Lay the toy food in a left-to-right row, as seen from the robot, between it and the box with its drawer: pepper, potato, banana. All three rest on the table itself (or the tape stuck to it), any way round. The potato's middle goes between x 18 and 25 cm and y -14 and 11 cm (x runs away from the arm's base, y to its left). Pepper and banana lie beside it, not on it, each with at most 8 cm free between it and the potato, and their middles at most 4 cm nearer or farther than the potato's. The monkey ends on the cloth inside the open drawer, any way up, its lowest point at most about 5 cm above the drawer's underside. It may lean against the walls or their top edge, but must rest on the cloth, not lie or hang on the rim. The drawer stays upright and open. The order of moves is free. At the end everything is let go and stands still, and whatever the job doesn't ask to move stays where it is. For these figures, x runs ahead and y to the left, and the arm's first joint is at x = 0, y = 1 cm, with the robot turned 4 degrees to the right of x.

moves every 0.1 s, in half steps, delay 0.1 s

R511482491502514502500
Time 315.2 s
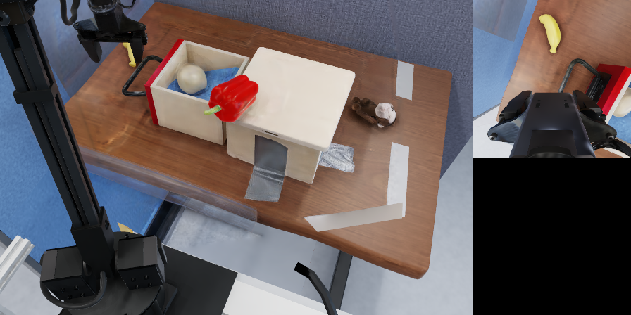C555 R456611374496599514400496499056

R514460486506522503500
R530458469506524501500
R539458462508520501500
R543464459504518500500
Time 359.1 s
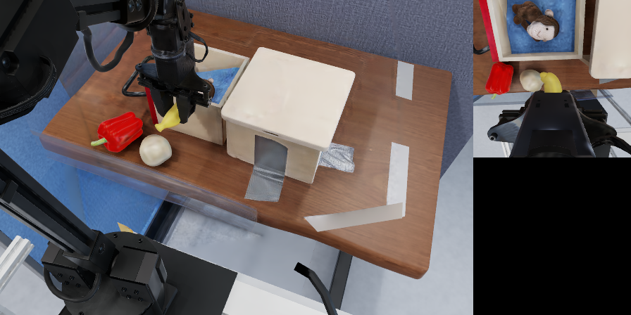C555 R482606339499600497410500543023

R516548468502526500490
R510562485502526498490
R503562488498522500490
R501554492498514500490
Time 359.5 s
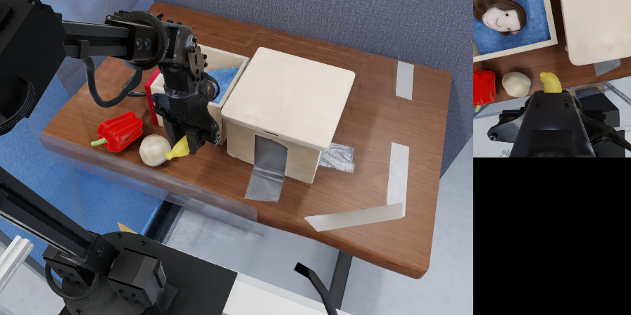C555 R485615334500600501418500558023

R501544494498506500490
R500538496
R501534494498504500490
R500528496
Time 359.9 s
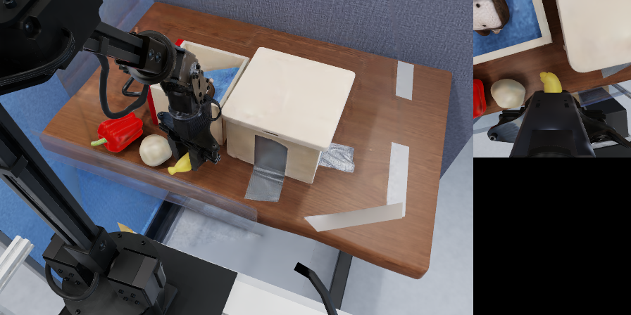C555 R486622334500600501421500561023

R499522494
R499522492
R499520494498504502490
R499522494
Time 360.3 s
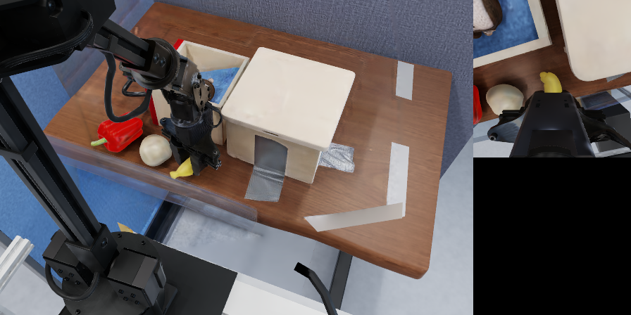C555 R486626334500600501422500562023

R499520494
R499514492498502500516
R499508492496502500516
R499506494498504500513
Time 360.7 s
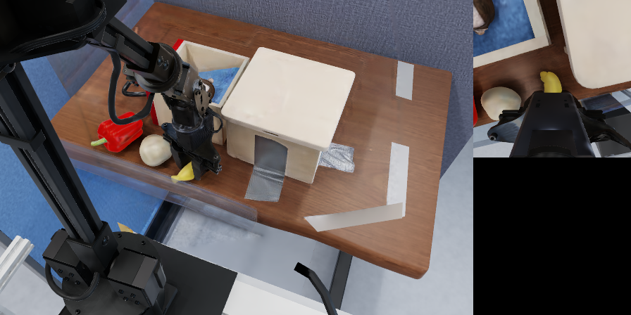C555 R486628334500600501422500562030

R499504496
R498504498
R499506496
R500504498
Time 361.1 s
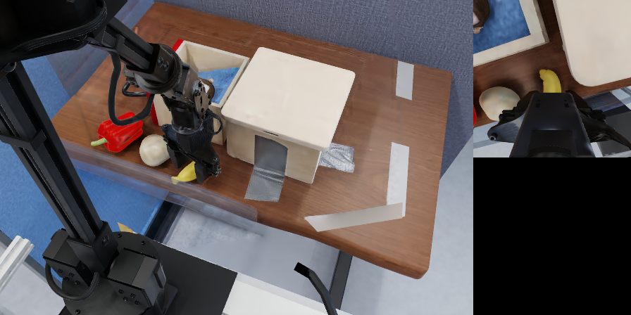C555 R486628333500600500423500564038

hold
hold
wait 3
R500478500
R500454502
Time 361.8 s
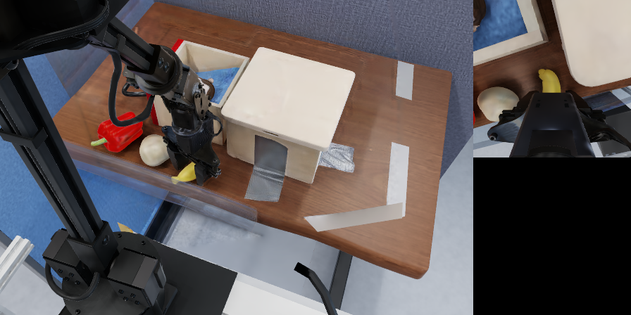C555 R486629333500600499423501564038

R501424504
R503400508
R505392509506500499518
R505394509506500499518
